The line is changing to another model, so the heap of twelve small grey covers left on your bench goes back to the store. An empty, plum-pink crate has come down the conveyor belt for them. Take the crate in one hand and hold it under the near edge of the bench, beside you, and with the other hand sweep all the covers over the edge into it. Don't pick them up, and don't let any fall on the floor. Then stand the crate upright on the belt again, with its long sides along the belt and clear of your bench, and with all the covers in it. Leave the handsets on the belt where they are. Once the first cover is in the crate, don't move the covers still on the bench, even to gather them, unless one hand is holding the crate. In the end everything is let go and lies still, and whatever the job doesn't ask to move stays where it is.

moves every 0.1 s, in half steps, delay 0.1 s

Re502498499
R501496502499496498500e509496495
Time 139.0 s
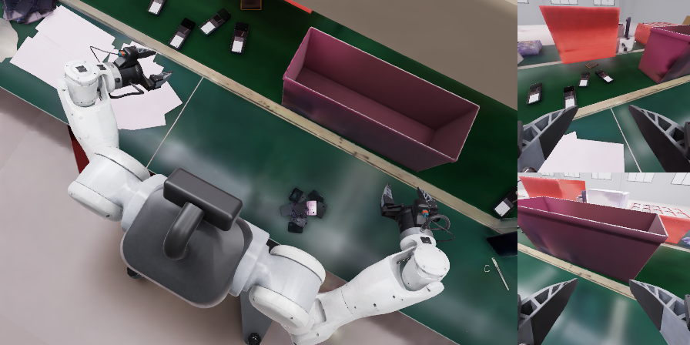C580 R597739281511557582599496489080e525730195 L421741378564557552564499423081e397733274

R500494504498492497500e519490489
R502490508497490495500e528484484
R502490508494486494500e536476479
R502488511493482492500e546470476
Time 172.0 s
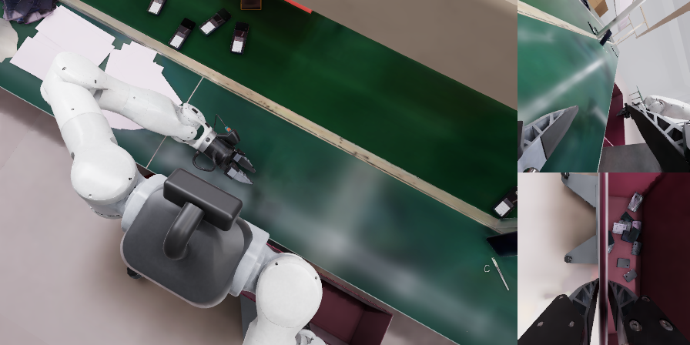C580 R523800178490599511549495587011e487670157 L486760291576529442490417445079e386682334

R520388479495500503491 L482502506
R518388478493500504491
R520388479493500504491e511396519
R523388480493500504491e513396527
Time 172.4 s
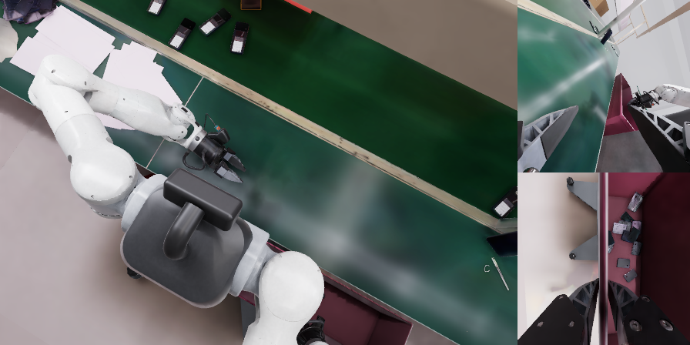C580 R529777176489599510549497587011e487652159 L481761292576530443491417445079e382680332

R522388478492498502491
R521390476492500502491
R521388476492502502491
R525388479492500502491
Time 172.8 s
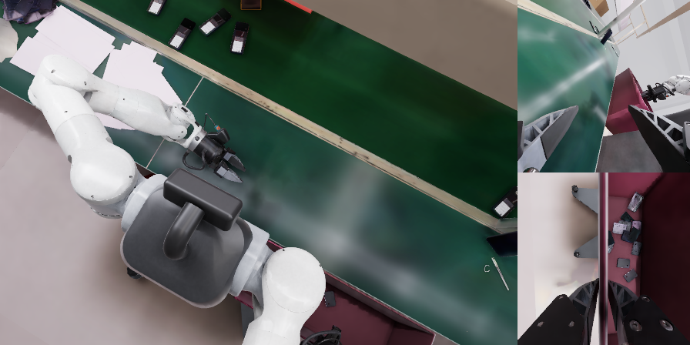C580 R535755174488599508548499587011e488633166 L481760292576530443491417445079e382680332

R526388481492500502491e520400571
R536400507494500501491e537404573
R545412527494500501491
R552442558
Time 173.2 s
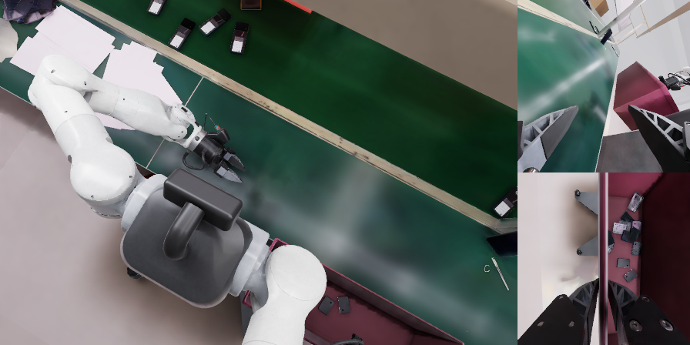C580 R542734176487599506549501587011e493616178 L481760292576530443491417445079e382680332

R553464576497500499491
R547478586500498500491
R544484588
R539488593
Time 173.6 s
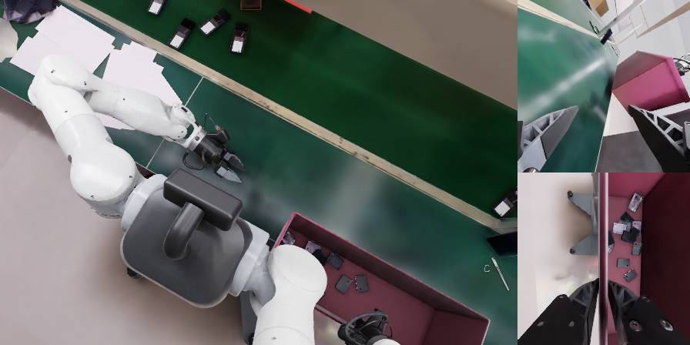C580 R554726194489599508549499587011e504606188 L481760292576530443491417445080e382680332

R534492596500498500491
R528496597
R529498599
R529498599500500500491
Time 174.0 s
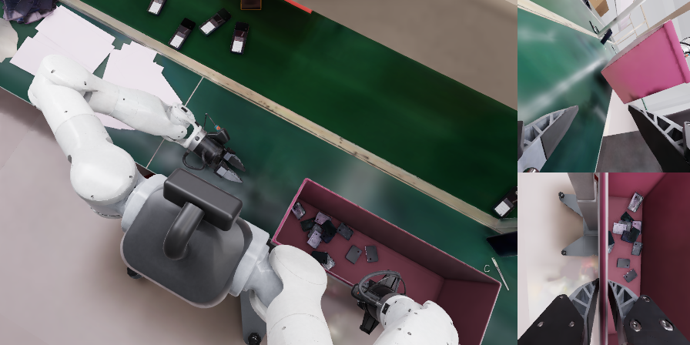C580 R561725216489599509549497587011e516602197 L481760292576530443491417445080e382680332

R529498599
R533498601501500497491
R531500602
R529500603502498499491e551502556
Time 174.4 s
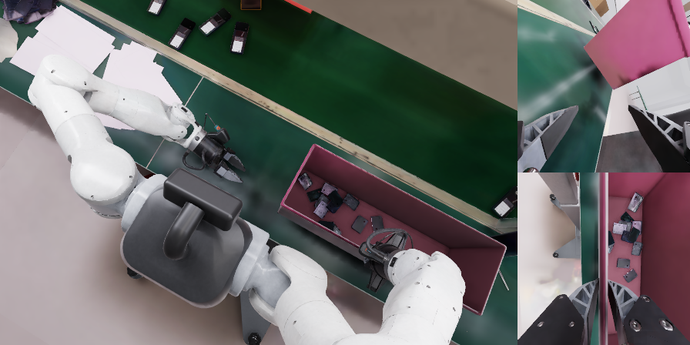C580 R566724238490599511549496587011e527601206 L481760292576530443491417445080e382680332

R529500606e548504560
R529502606501500497491
R527504607
R523504609501500497491
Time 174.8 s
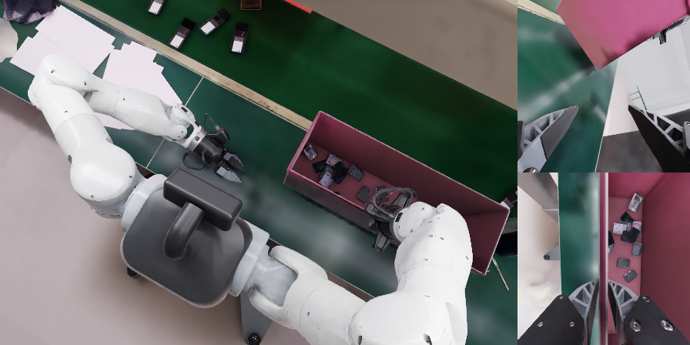C580 R571724261490599512549494587011e536602218 L481760292576530443491417445080e382680332

R523504609
R523506609503500498491
R524506611
R523506612502500496491
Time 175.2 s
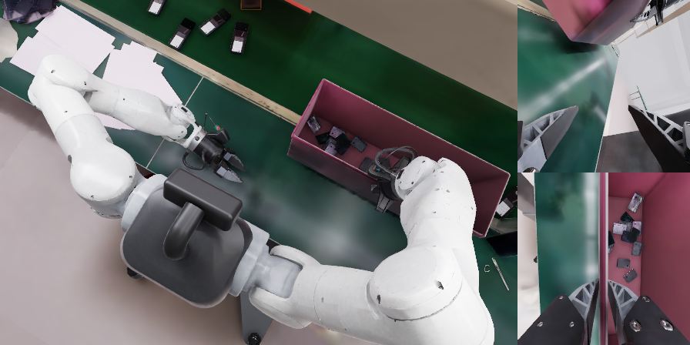C580 R574725287491599514549492587011e545607233 L481760292576530443491417445080e382680332

R524506613
R524504613
R524504613502500496491
R523506616
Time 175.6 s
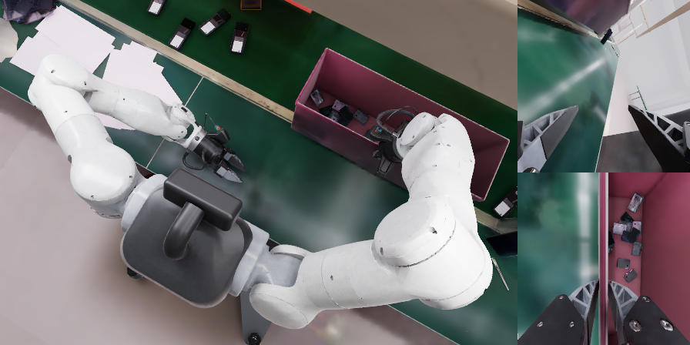C580 R577726307492599515549491587011e549612246 L481760292576530443491417445080e382680332

R522504614502498496491
R523516612
R520526606504500495491
R514550568
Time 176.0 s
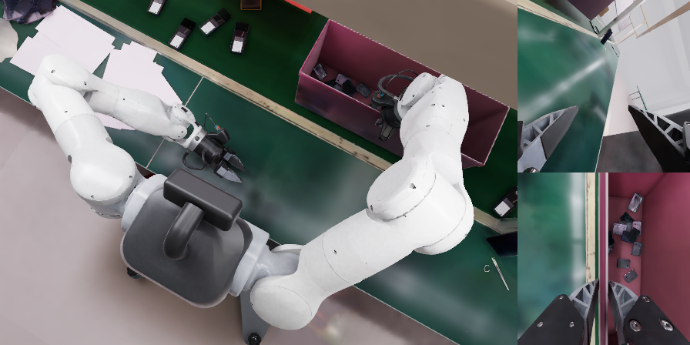C580 R580728329493598517548488587011e550622260 L481760292576530443491417445080e382680332

R506566531
R502556508
R500534504
R504512507
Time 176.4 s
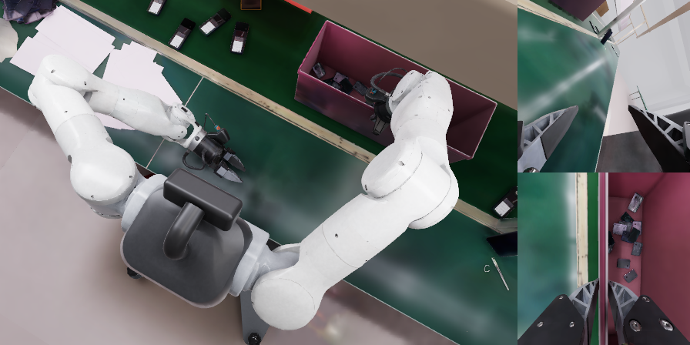C580 R581740334493598517548488587011e552630268 L481760292576530443491417445080e382680332

R504506507
R505498509
R507494508
R507494508
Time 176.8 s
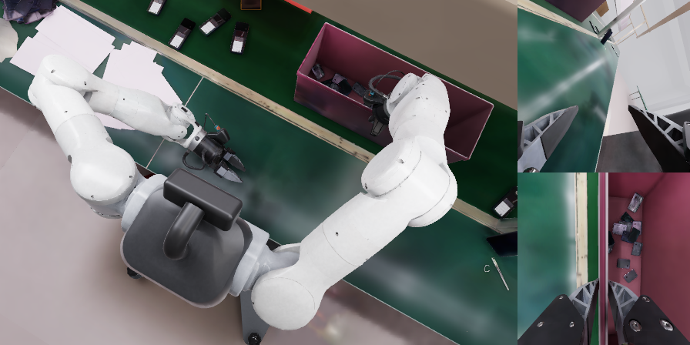C580 R580743334493598517548488587011e552631269 L481760292576530443491417445080e382680332

R507494508
R507494508
R507494508
R507494508
R506494506
R502496503
hold
R500498500500500500525
